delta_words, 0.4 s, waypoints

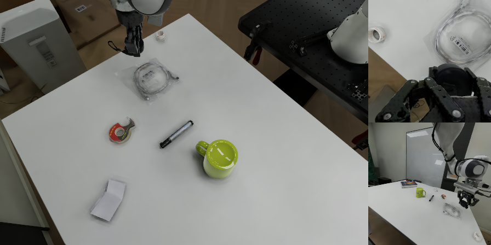R -151 594 577, -1 100 0, -6 0 -100, 52. Camera 691, 0 89 45, 100 0 0

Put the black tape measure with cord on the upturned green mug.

R right 14 up 9 away 1 cw 2 tipright 1 close 39
